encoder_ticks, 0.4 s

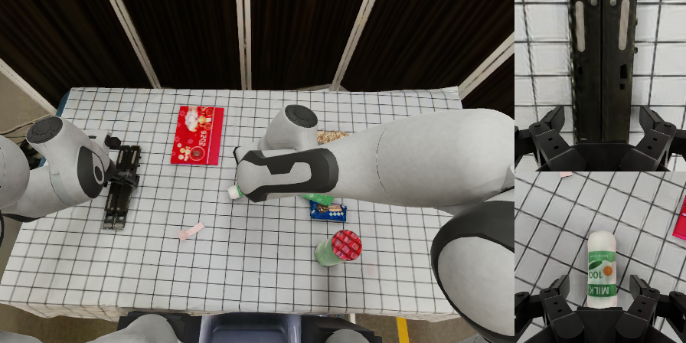R joints -19 27 43 -136 4 156 -141, 429 23 43, -14 31 -94, 91 40 0, 70. L joints 19 16 3 -147 -3 163 -22, 413 413 20, 0 -1 -100, 2 -100 1, 85. Camera 160 -14 838, 36 3 -93, 7 -100 0
1836,2359,2542,500,2091,3818,447,70,2262,2228,2078,374,2011,3899,1800,85

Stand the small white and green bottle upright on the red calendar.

1871,2393,2508,511,2067,3845,462,70,2245,2135,2087,375,2035,3808,1816,85
